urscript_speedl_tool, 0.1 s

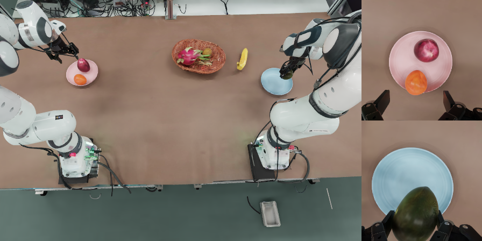R 637 1027 706, 2 99 -13, 91 3 41, 67. L -618 963 751, 5 100 -3, 95 -4 30, 85. Camera 1137, 1 93 37, 100 -1 0

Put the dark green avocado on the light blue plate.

speedl(in_tool([0.010, 0.006, 0.098, -0.04, 0.00, 0.04]), a=5) # right
rq_move(173) # right
speedl(in_tool([0.000, 0.000, 0.000, 0.00, 0.00, 0.00]), a=5) # left
rq_move(1) # left
